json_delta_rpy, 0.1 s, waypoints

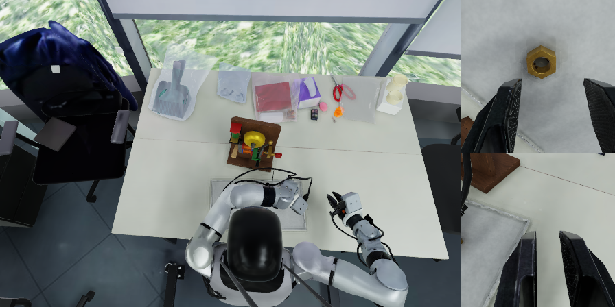R 228 -275 147, 81 36 -46, 41 -91 1, 17. L 226 -108 56, 1 4 -100, -84 55 1, 44. Camera -33 51 1038, 41 2 -91, 4 -100 -1

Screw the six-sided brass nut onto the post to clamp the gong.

{"right": {"position": {"x": -0.3, "y": 0.1, "z": -0.6}, "rotation": {"roll": 0.5, "pitch": 0.3, "yaw": 0.3}, "grip": 0.19}, "left": {"position": {"x": 9.3, "y": -1.2, "z": 5.1}, "rotation": {"roll": -0.8, "pitch": -1.6, "yaw": 1.6}, "grip": 0.52}}
